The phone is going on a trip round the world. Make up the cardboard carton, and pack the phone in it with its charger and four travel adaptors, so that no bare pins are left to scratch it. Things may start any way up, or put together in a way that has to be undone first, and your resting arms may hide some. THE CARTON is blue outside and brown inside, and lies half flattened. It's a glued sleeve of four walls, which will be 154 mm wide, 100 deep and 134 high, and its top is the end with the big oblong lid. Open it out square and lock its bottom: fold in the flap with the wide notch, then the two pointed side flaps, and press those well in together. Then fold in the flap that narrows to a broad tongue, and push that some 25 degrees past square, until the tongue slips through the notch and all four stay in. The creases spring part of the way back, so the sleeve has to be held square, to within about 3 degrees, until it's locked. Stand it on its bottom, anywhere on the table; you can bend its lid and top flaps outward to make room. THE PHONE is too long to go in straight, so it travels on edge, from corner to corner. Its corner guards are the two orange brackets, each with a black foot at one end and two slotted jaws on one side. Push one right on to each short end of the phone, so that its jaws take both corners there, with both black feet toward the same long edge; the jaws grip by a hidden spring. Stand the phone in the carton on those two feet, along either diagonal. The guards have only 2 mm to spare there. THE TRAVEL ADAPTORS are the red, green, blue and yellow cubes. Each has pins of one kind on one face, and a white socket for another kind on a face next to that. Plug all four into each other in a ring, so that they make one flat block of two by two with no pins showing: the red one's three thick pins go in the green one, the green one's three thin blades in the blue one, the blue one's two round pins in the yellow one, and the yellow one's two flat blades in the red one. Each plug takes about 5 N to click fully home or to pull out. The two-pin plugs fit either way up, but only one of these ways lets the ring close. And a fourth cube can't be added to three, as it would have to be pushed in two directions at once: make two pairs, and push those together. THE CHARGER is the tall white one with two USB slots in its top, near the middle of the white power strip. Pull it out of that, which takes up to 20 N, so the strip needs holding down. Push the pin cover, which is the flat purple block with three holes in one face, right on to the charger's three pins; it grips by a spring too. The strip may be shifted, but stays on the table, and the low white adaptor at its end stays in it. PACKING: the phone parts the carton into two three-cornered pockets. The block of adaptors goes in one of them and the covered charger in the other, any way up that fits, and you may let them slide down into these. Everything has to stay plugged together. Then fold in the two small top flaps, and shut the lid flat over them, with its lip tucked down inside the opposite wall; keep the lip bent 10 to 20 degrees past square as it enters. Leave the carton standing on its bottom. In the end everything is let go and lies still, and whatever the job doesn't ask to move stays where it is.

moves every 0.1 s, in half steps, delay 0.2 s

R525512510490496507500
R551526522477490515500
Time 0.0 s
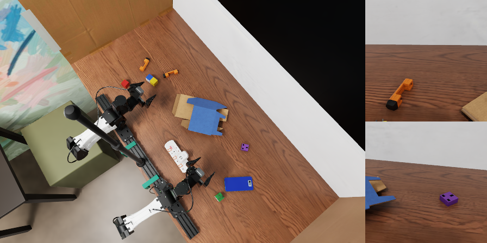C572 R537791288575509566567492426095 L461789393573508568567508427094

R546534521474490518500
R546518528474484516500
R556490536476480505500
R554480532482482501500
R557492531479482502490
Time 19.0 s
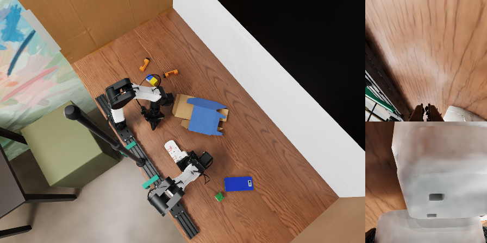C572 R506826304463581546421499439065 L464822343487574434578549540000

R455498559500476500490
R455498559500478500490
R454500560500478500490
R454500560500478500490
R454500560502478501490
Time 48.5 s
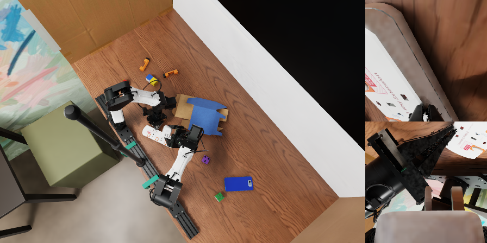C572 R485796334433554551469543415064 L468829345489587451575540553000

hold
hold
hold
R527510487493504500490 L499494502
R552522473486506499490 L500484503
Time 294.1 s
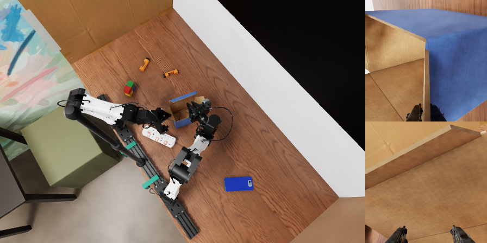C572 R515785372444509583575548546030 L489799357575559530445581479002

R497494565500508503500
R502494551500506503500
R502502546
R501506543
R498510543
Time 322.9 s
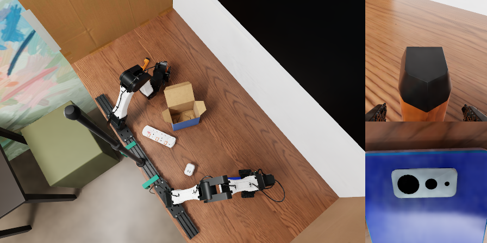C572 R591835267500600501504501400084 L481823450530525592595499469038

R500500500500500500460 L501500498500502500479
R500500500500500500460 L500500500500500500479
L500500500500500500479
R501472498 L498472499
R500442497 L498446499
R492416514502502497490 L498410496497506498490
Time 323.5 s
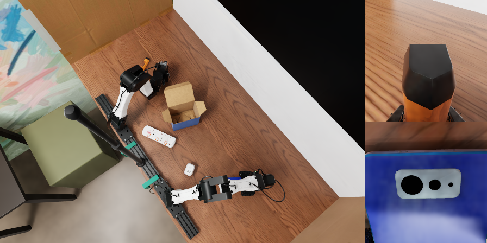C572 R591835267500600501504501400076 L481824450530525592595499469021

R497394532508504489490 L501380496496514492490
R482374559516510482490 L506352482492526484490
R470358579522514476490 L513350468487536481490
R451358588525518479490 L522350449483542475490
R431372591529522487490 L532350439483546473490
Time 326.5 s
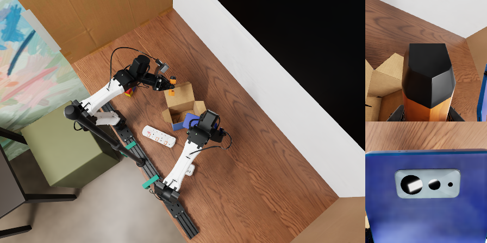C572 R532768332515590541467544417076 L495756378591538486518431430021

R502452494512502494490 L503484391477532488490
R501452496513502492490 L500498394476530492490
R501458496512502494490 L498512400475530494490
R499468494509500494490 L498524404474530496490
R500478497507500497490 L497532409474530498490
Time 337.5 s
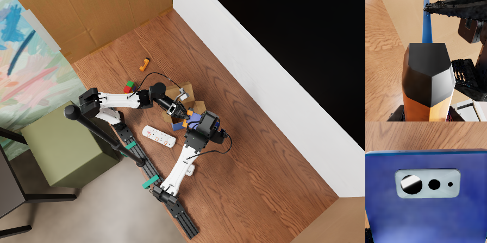C572 R534760330522586546466551421076 L514760339581509443478413455021

R488510506500496507490 L500504500
R489508505501496506490
R491506506499496504490
R491506506
R491506506
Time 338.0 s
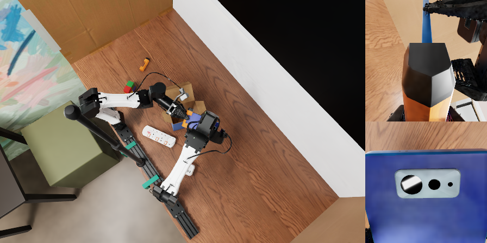C572 R534761330521586546465550421076 L513761339581510442479413456021

R491506506
R491506506
R491506506
R491506506
R491506506
R491506506
R491506506
R491504506 L502502501500498497526
R491506506 L502502501500498497526
R494504505 L500504500500498500520
R526500492499508492490 L496514495
R538496485498512486490 L495514494
R535496486498510486490 L495510494
R534492487498510486490 L470508510
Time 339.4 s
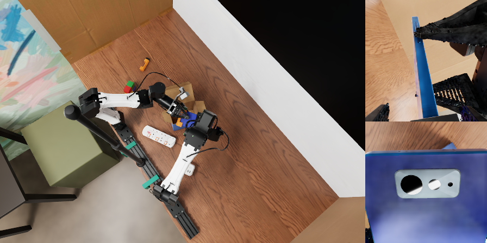C572 R527763333510587548467548419076 L514760340583508444478413455046

R525492489498508489490 L447504528
R517492493499506492490 L429494543502502501500
R510492497502502494490 L422484542506502499500
R506492499 L441488524508506496500
R501492498 L446494527513502499500
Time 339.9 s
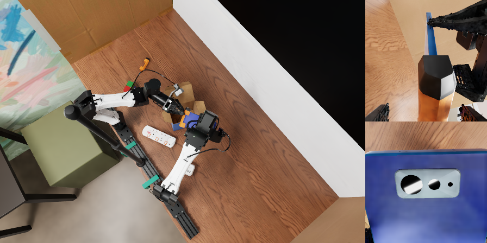C572 R531763332516588546466548419076 L507761347584511447484412456046

R497494498 L443506538514496508500
R497494498 L440496553523490506500
R497494498 L444480556531490498500
R497494498 L451478558536490494500
R497496498 L454486560538490495500
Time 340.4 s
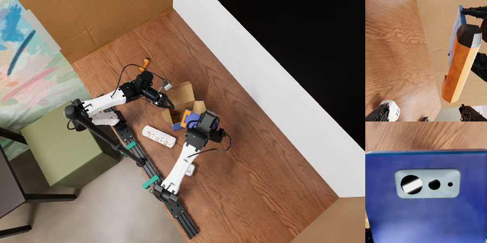C572 R532762332517587546466549420076 L494766357585525454502411455046

R497498498 L472484539531498491500
L474486543533498492500
L466498550530494500500
R499504502 L461506563530490502500
R499504502 L479498546530496497500
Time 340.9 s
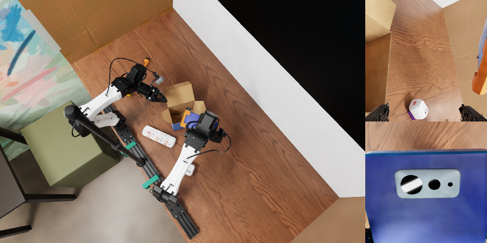C572 R532761331518586547467550420076 L484769367587536467513417446046

L479502549530494500500
L472510556528490506500
L463520572527486510500
L477510555525492506500
L477512555527492507500
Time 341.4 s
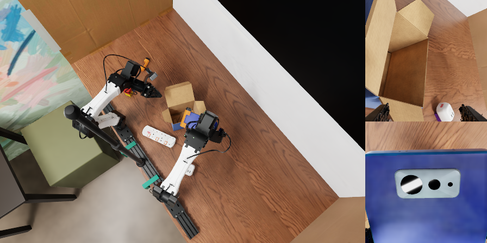C572 R531761331518587547467550420076 L476774377587545479525424440046

L472516559526490509500
L464526570525484513500
L475518551520490510500
L474522550519490511505
L468532558519488511505
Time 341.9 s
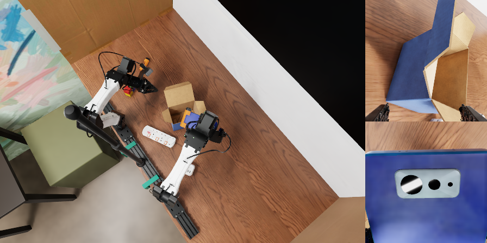C572 R531761331518587547467550420076 L470780388584554494538434435046

L461542571521484515500
L472536546513490512500
L470540545512488514500
L467544553514486515500
L459554564514482518500
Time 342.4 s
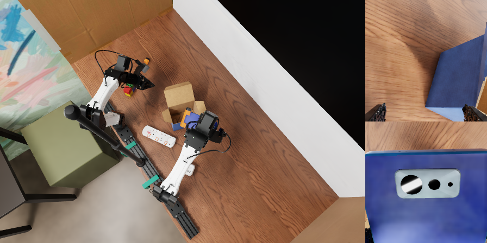C572 R531761331518587547467550420076 L464785398579561509549446432050

L469542542509488514500
L468544544509486514500
L465546551513484517500
L458558561513480519500
L468546541507486515500
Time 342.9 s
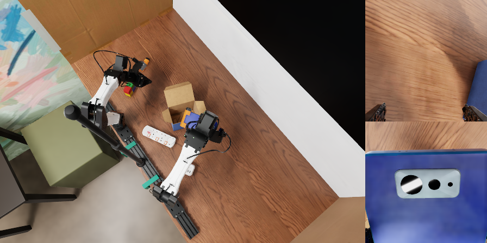C572 R531761331518587547467550420076 L459792408573565522560456433050

L466546540507486515500
L464548550511484515500
L457560560511480518500
L466550537504484515500
L464550536504484515500
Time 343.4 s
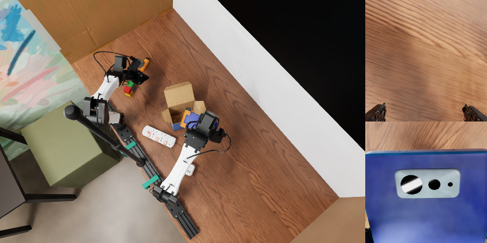C572 R531761331518587547467550420076 L452801420562569538572470437050

L463550547510482517500
L456562557511478518500
L465554534504482515500
L465552531502482514500
L467546535505482514500
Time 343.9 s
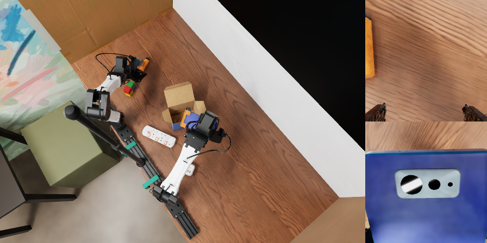C572 R532762331518587547467550420076 L446810430550570551581484443050

L467550535503480512500
L467550528502482511500
L472542522500484510500
L477536515500488507500
L481532513500488507500
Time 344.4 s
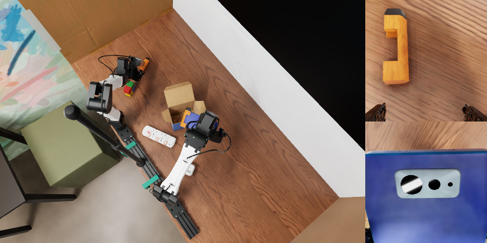C572 R532762331518587547467550420076 L442817437539570560586494450050

L486532509499490504500
L487530508499492504500
L489530505498492503500
L491528506498494503500
L494528505498494503500
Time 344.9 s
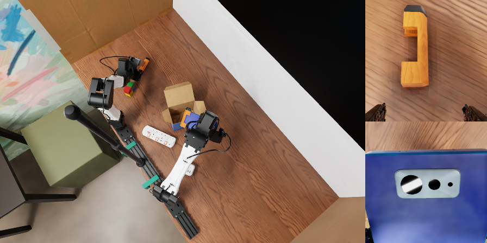C572 R532762331518587547467550420076 L439820440534570563589498455050

L496522502
L497518498
L498514496
L500514497
L500512497
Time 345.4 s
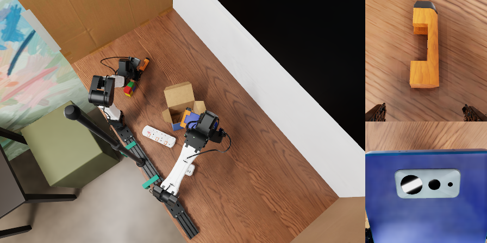C572 R532762331518587547467550420076 L438823441530570565590501457050

L501512498
L501510496
L501506498
hold
hold
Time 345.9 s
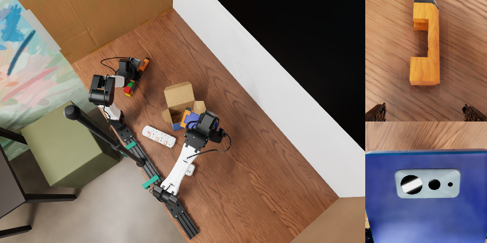C572 R532762331518587547467550420076 L438824441530570564591500458050

hold
hold
L507516517
L515534533
L519542539
L520528544
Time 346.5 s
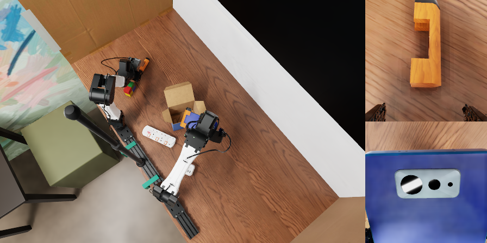C572 R532762331518587547467550420076 L438827442530570564591500458050

L517506545506500499500
L513500539507500500500
L510494527
L506494519
L505494514
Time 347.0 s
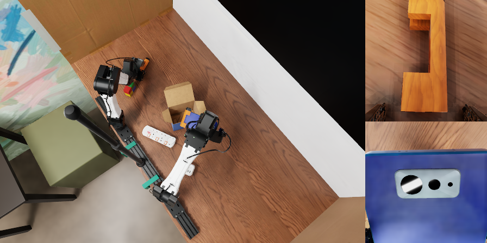C572 R532762331518587547467550420076 L441834447530571564591500458050

L505494514
L506494512
L506494512
L505494511
L503494507
L502496504
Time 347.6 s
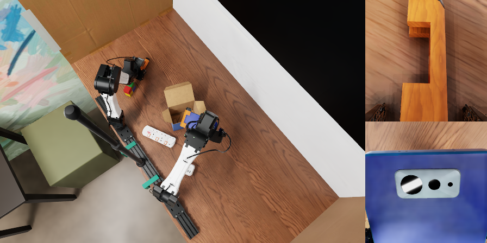C572 R532762331518587547467550420076 L441834448530571564591500458050

hold
L502498501500500500460
L500498500500500500460
L500498500500500500471
L500498500500500500473
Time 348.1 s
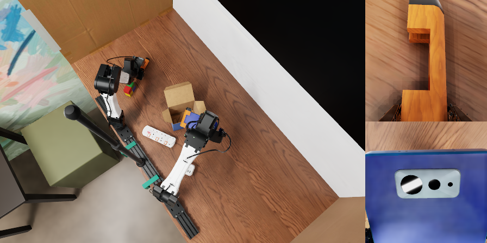C572 R532762331518587547467550420076 L441833449530570564591500458028

L500498500500500500473
L500498500500500500473
L497470500
L496444499500498500490
L497428498502504504490
L503418507509510509490
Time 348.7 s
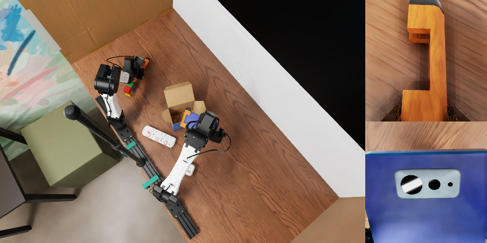C572 R532762331518587547467550420076 L441833448529572562591500458027

L505424514512522521490
L502438511512530531490
L502450504510536537490
L502452501511540540490
L502450501512540541490
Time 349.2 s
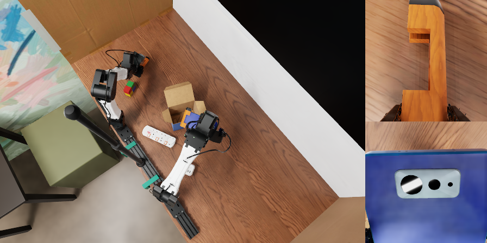C572 R532762331518587547467550420076 L441824447527578557588505452027

L502450501514542542490
L501454498511542543490
L500456497511542543490
L500458497511540543490
L499456494511540543490
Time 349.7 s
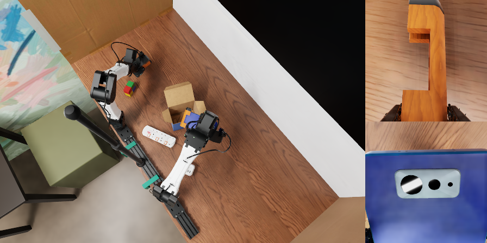C572 R532762331518587547467550420076 L442820443519586547567524430027

L499458494509540541490
L497460493509540541490
L497460493509540541490
L497462490509540541490
L499462492509540541490
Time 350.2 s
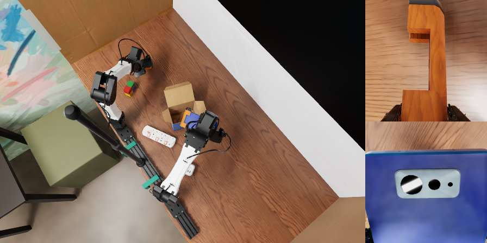C572 R532762331518587547467550420076 L442816439507591542540536416027

L497464490508540540490
L497464490508538540490
L495464489508538540490
L497464490507538542490
L495466489505538541490
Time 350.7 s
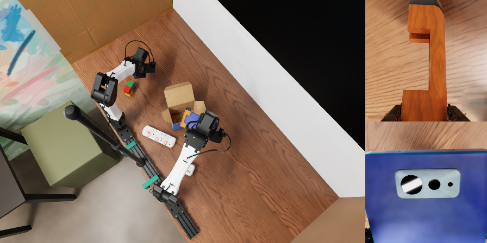C572 R532762331518587547467550420076 L443814434494591540507540409027

L497468490505538541490
L495468489505538541490
L497468488505538541490
L495468489505538541490
L495468489505538541490
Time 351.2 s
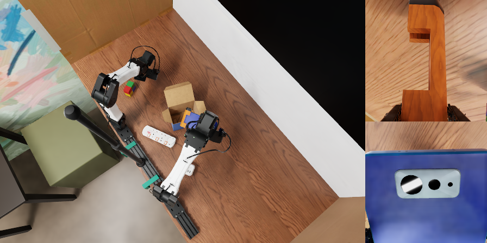C572 R532762331518587547467550420076 L444812430480589541474535410027

L495468486505538541490
L493470485505536541490
L493472483504536542490
L490478480503536544490
L488482479501536543490
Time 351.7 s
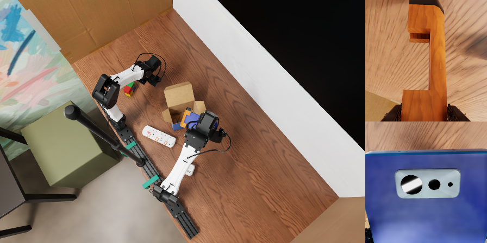C572 R532762331518587547467550420076 L445809426470583547446525420027

L485484477500536544490
L483488473499536546490
L482502480500526537490
L481514486501518526490
L480520490500510517490
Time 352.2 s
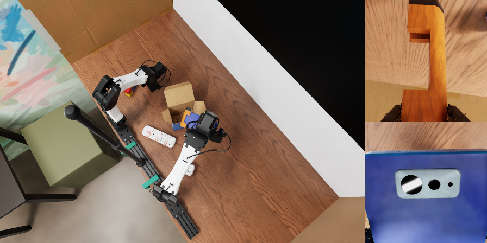C572 R532762331518587547467550420076 L447807422462575554424508435027

L485518494501506513490
L486516495500504510490
L486520495499504509490
L486526495499502509490
L487528493497502508490
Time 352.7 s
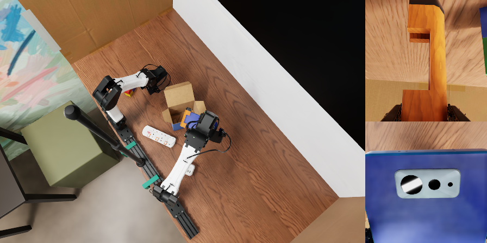C572 R532762331518587547467550420076 L446808421460572557421504439027

L486528492496502509490
L486524492497502508490
L486520492497502508490
L486516492497502508490
L486514492497502508490
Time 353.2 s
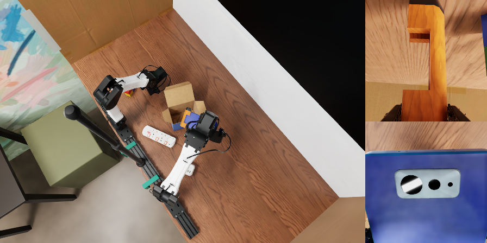C572 R532762331518587547467550420076 L446811421460572557421504439027

L487514493497502508490
L487514493497502508527
L489510495497502508527
L492506497499502504521
L496504499
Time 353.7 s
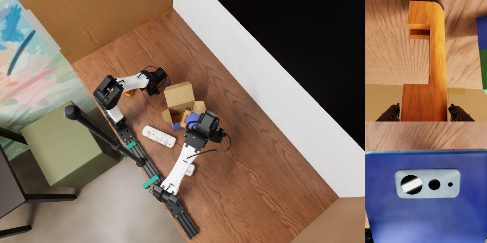C572 R532762331518587547467550420076 L445812420459572557420502440042

hold
hold
hold
hold
hold
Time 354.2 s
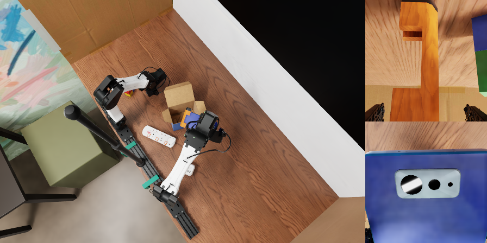C572 R532762331518587547467550420076 L444813420458571557420500441052

hold
L513478482
L526456464
L536442464503496492500
L545432478511490481500
L531448495511480471500
L518466503510474465500
L511478505507470460500
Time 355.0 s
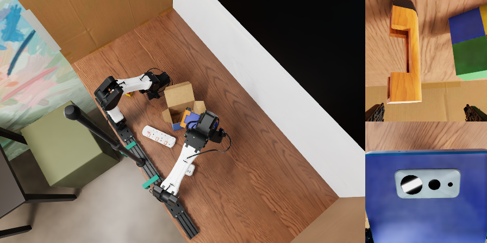C572 R532762331518587547467550420076 L447808413456571554419494442052

L504482505501466458500
L503480507500462453500
L504482505499460450500
L505482504498460449500
L508482503498460449500
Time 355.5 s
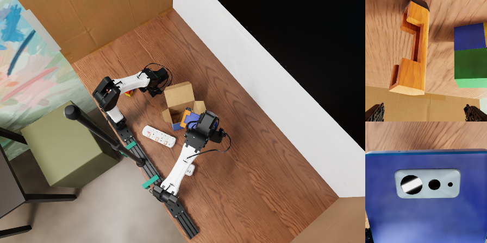C572 R532762331518587547467550420076 L447807413459577549429506430052

L509482504498460449500
L509480504499460447500
L509480504497460446500
L512480504497460446500
L514482505497460446500
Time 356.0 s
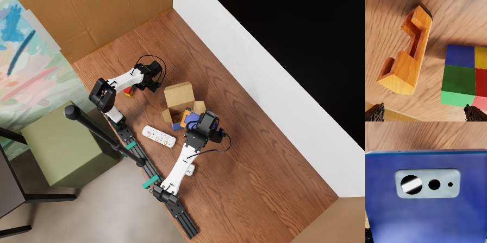C572 R532762331518587547467550420076 L444807414470588536453519414052

L515482506499460447500
L514482505499460447500
L510482503497460446500
L508486499496460448496
L508490496493460448500
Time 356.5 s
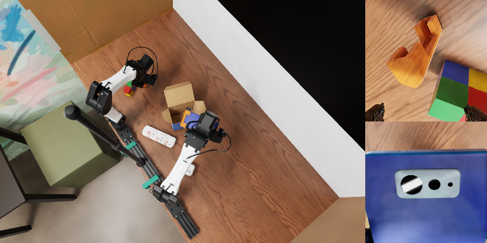C572 R532762331518587547467550420076 L443806415486595530483527405052

L509494494492462450500
L509492494493462448500
L509490494493462448500
L509488494493462448500
L511488495493462448500
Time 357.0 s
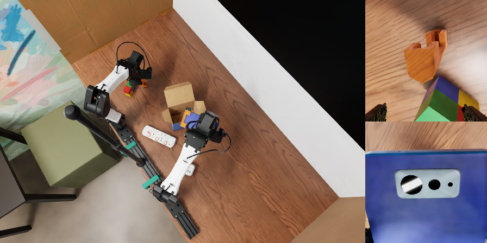C572 R532762331518587547467550420076 L441806416505596526514526404049

L511488495493462448500
L511486498493462448500
L511484498493464448500
L512484497493464448500
L512482497492466450500
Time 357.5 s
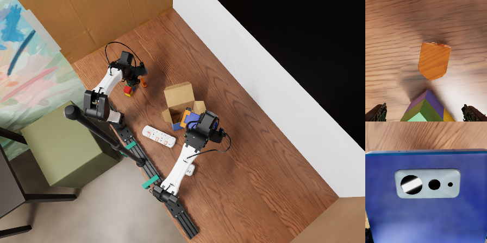C572 R532762331518587547467550420076 L439806417523593527543516411049

L514482495494476461500
L515482496497486473500
L517482497499494482500
L513482499501496486500
L510484500502498487500
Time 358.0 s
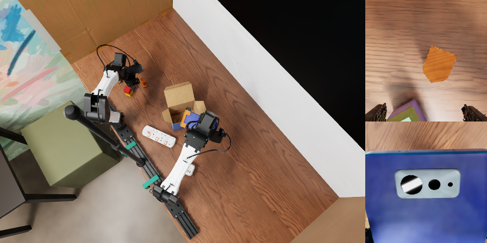C572 R532762331518587547467550420076 L439806416535589529559503419049

L510484500503498490500
L507486500501498491500
L506492499
L502496501
hold
